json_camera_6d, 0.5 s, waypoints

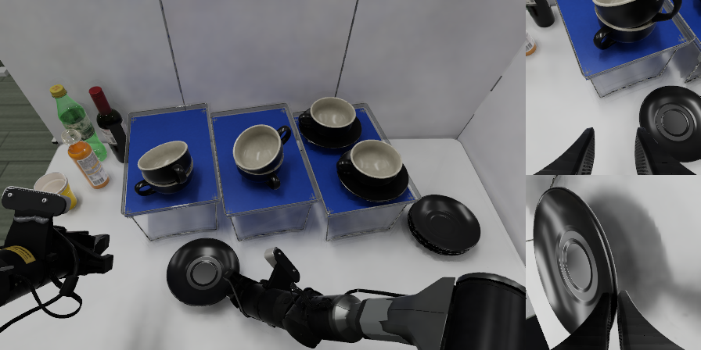R -59 235 673, -60 10 80, 57 76 33, 4. L -262 100 513, 14 -6 99, 98 15 -13, 29. Camera 732, 0 -61 -79
{"right": {"position": [-0.059, 0.235, 0.673], "rotation": [0.569, -0.648, 0.506, 0.567, 0.755, 0.329], "gripper": 0.004}, "left": {"position": [-0.262, 0.100, 0.513], "rotation": [0.140, -0.987, -0.076, 0.981, 0.149, -0.125], "gripper": 0.029}}

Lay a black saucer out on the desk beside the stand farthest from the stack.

{"right": {"position": [-0.067, 0.248, 0.695], "rotation": [0.561, -0.653, 0.509, 0.563, 0.751, 0.344], "gripper": 0.000}, "left": {"position": [-0.261, 0.101, 0.513], "rotation": [0.143, -0.987, -0.074, 0.980, 0.152, -0.127], "gripper": 0.030}}
